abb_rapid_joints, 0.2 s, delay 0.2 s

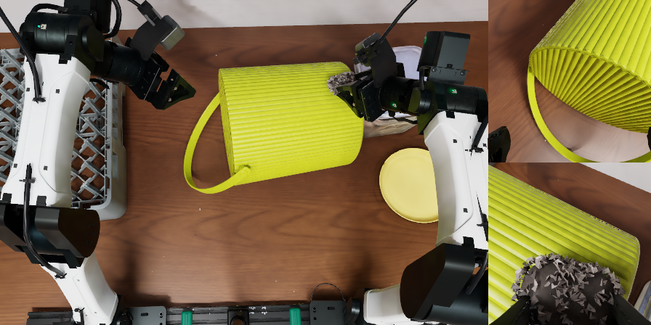R joints -9 96 85 -45 -37 -33, 429 -227 248, 54 51 -66, 60 -79 -12, 44. L joints -7 119 128 -81 38 34, 431 99 286, 19 -63 -75, -76 -58 29, 90. Camera 66 -15 885, 32 -1 -95, -3 -100 0
T_ROB_R: MoveAbsJ [-9.0,96.2,85.1,-45.0,-36.9,-32.6], vmax, fine, tool0;
T_ROB_R: g_MoveTo 43.6;
T_ROB_L: MoveAbsJ [-6.7,118.6,128.1,-81.3,37.9,34.4], vmax, fine, tool0;
T_ROB_L: g_MoveTo 90.2;

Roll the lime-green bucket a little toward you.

T_ROB_R: MoveAbsJ [-3.5,94.4,82.8,-43.8,-32.7,-31.4], vmax, fine, tool0;
T_ROB_R: g_MoveTo 36.9;
T_ROB_L: g_MoveTo 90.6;
